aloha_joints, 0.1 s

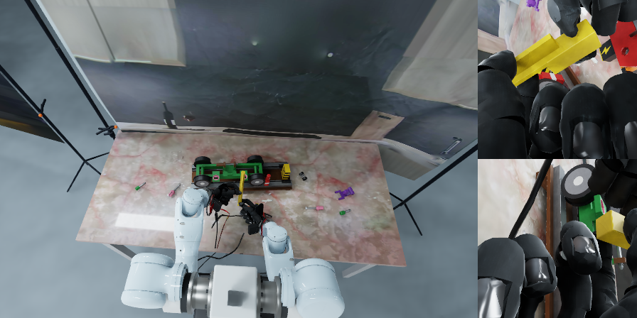R joints -113 -94 81 -112 -4 29 15, 387 -5 171, 47 83 31, -53 -3 85, 14, tips -24 -129 201, -2 -152 185, -6 -127 125, 12 -123 117, 18 -112 91. L joints 90 -98 -90 -108 37 39 -60, 424 -5 207, 17 -98 11, 51 -1 -86, 11, tips 0 134 206, 11 144 192, 4 121 123, 13 120 110, 29 119 94. Camera -91 -23 1274, 54 3 -84, 5 -100 0
[1.572, -1.704, -1.579, -1.883, 0.644, 0.686, -1.041, 0.12, 0.000, 0.134, 0.206, 0.011, 0.144, 0.192, 0.004, 0.121, 0.123, 0.013, 0.120, 0.110, 0.029, 0.119, 0.094, -1.981, -1.644, 1.407, -1.963, -0.077, 0.502, 0.265, 0.14, -0.024, -0.129, 0.201, -0.002, -0.152, 0.185, -0.006, -0.127, 0.125, 0.012, -0.123, 0.117, 0.018, -0.112, 0.091]

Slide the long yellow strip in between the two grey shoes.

[1.575, -1.703, -1.578, -1.886, 0.643, 0.686, -1.041, 0.34, -0.009, 0.128, 0.210, 0.008, 0.153, 0.199, 0.004, 0.121, 0.123, 0.013, 0.120, 0.110, 0.028, 0.119, 0.094, -1.981, -1.644, 1.406, -1.962, -0.078, 0.502, 0.268, 0.00, -0.024, -0.129, 0.201, -0.002, -0.152, 0.185, -0.007, -0.127, 0.124, 0.012, -0.123, 0.117, 0.018, -0.112, 0.091]
